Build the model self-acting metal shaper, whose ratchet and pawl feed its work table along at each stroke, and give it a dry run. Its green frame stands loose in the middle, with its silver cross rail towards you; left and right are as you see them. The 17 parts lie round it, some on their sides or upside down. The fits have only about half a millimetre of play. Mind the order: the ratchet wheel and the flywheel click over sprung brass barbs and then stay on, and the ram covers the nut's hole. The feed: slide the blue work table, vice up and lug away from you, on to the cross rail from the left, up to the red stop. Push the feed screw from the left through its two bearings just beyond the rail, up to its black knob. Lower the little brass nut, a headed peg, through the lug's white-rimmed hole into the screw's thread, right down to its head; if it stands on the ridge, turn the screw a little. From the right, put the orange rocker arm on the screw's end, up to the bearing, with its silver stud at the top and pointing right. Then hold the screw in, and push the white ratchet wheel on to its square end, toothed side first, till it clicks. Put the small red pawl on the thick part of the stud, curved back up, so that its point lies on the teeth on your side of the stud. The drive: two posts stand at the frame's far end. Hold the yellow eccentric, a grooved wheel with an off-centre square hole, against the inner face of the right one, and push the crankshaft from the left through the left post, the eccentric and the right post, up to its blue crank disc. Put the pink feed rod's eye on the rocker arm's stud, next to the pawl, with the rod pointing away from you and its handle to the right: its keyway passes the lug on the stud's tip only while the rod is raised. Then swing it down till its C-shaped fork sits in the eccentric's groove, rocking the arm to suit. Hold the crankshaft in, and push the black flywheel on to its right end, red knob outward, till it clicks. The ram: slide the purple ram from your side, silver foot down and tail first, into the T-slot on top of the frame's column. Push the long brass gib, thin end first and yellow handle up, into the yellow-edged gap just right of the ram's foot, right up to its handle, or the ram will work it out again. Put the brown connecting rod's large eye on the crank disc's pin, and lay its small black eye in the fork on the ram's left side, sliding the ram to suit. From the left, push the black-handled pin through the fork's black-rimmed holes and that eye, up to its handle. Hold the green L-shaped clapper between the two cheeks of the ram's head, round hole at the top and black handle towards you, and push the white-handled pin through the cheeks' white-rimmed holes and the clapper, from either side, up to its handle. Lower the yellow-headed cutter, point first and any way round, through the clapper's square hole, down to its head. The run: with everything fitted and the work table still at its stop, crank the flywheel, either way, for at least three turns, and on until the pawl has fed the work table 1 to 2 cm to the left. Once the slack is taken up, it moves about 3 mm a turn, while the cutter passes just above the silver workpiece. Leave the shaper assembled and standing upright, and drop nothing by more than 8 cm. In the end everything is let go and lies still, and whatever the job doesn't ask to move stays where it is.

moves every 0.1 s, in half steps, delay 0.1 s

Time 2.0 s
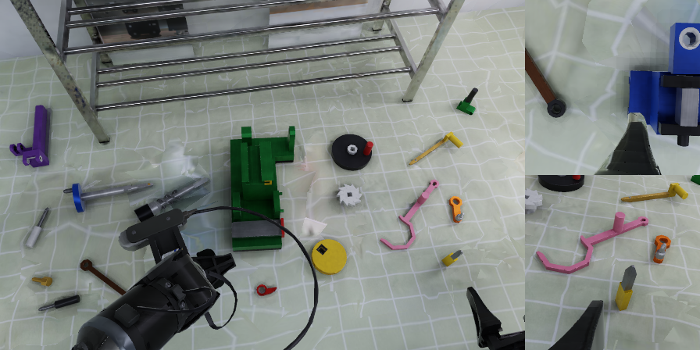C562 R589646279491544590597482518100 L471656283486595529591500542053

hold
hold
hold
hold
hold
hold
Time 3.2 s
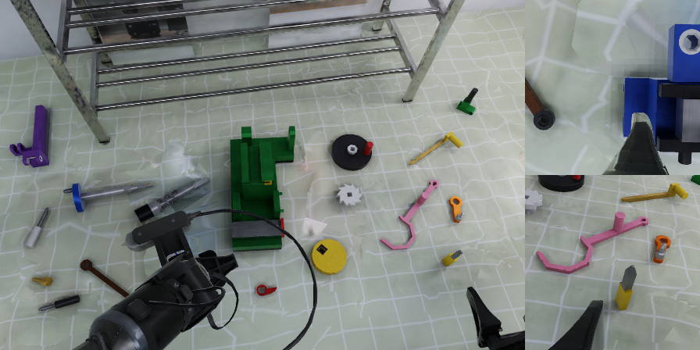C562 R589646279491544590597482518100 L472660284487594531591500541049

L497518508
L497516506
L497516506
L497512504
L497510504
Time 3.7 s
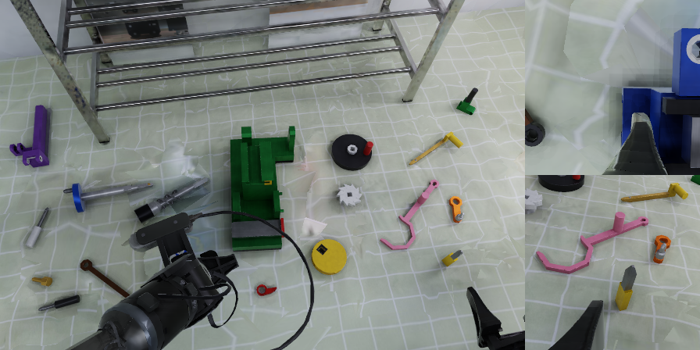C562 R589646279491544590597482518100 L472664286487594531591499541049

L497510504
L498508502
L498504502
hold
hold
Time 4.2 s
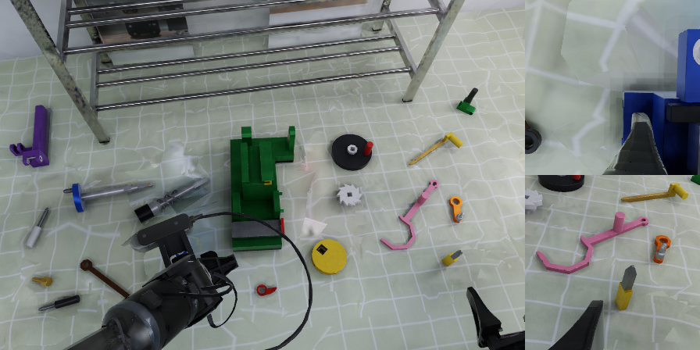C562 R589646279491544590597482518100 L472666286487594531591499541049

hold
L498500500500500500460
L498500500500500500460
L498500500500500500467
L498500500500500500469
L500500500500500500469
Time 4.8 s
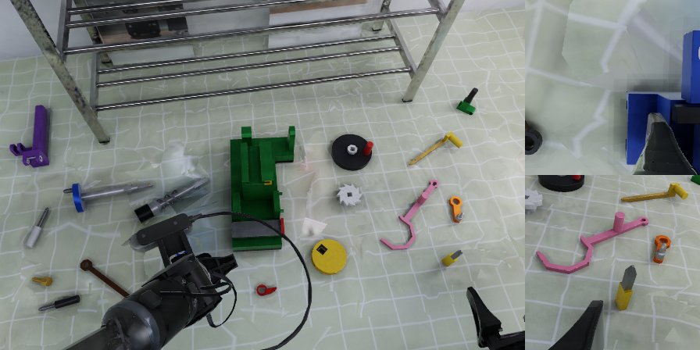C562 R589646279491544590597482518100 L471666286487594531591499541032

L500500500500500500469
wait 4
R492492499494494497500 L500474502
R482484500487490494500 L499450504
R463466503477478493500 L508436533500520498490
R446450509471468490500 L516432563498540498490
R431440519471460492500 L524456594500556498490
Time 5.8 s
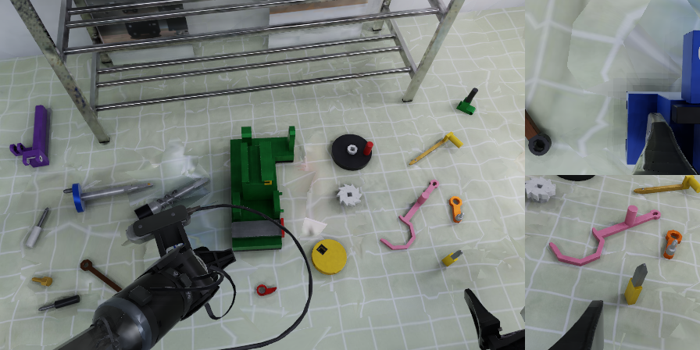C562 R585643279487552584595482526100 L471660289488594531593500536032

R424440528471456494500 L528482609504562499490
R414442539474452499500 L542504576504544499490
R409440549479450503500 L559508546504526497490
R401440562487446508500 L548500520504508497490
R400440570491448511500 L535492513504504497490
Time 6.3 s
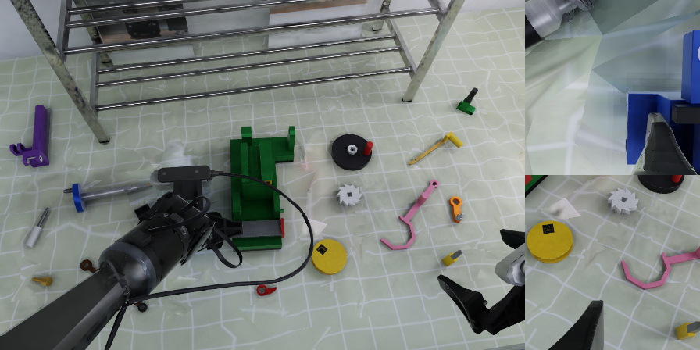C562 R569631285464568564581488558100 L476660303497595532600501508032

R401444582496448514500 L521486511505502495490
R402446590500450518500 L517486512504502497490
R409454591506456519500 L515486512504502497490
R415460592509460521500 L515486510504500497490
R436472576510470517500 L513490506
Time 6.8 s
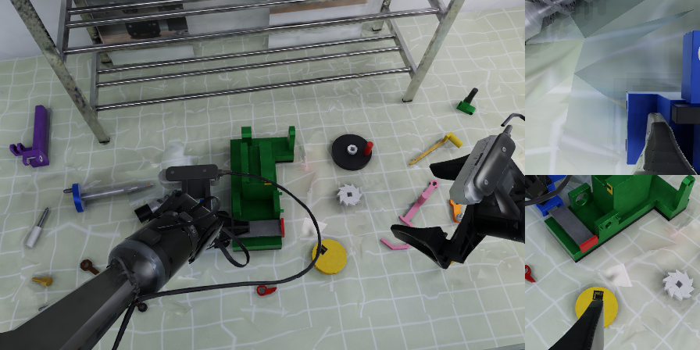C562 R550621302439565545557497582100 L478660304498595533600500507032

R450476560510476515500 L510494503
R472486533507486511500 L504496503
R486492516503492506500
R495494507
R497496506
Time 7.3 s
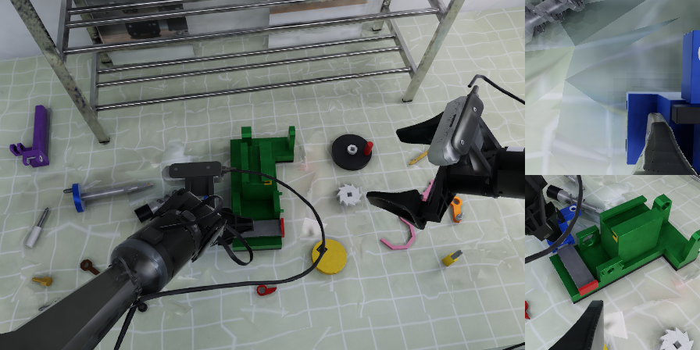C562 R542619311429558540547496588100 L479659305499594534600499506032

R499496506
R499496506
R499498504
hold
hold
